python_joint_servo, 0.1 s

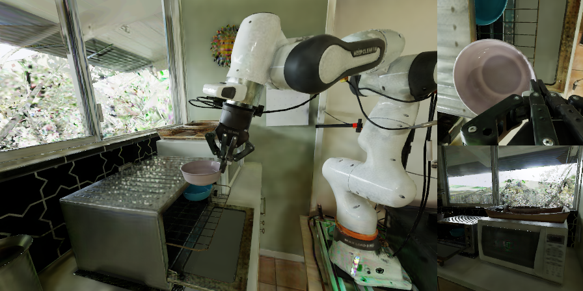R joints 38 -28 1 -127 -10 113 -56, 390 267 319, 28 3 -96, -95 -12 -28, 4. Camera 240 662 476, 37 -90 -22, -93 -37 -4
arm.servo_j([0.657, -0.490, 0.023, -2.208, -0.168, 1.977, -0.983])
arm.gripper.move(0.004)

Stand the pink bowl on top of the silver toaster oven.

arm.servo_j([0.652, -0.481, 0.018, -2.203, -0.169, 1.985, -0.989])
arm.gripper.move(0.000)
